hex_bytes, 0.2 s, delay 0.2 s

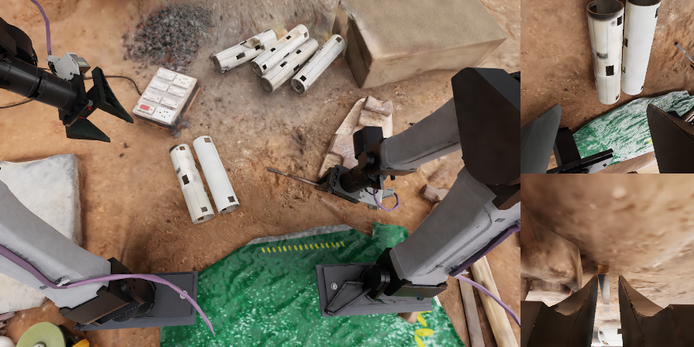R 186 640 212, -20 98 5, -34 -2 -94, 18. L -327 452 290, 42 89 17, 82 -45 35, 78. Camera 661, 1 93 36, 100 -1 0

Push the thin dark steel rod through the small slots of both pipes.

7FE7FB8008047F77FDFFF800800800800800800171
